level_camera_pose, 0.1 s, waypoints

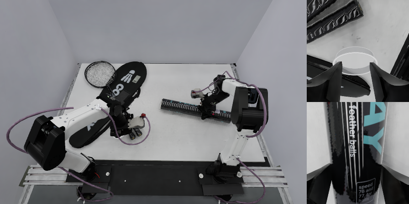R 280 825 494, -50 87 1, 22 11 97, 68. L -180 770 355, 15 99 -2, 4 -2 -100, 46. Camera 854, -1 82 57, 100 1 0
R570706373450587501522511597068 L455693339515599498504498400046

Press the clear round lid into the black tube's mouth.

R564698377438578508514501599040 L458686343527596492503491400060
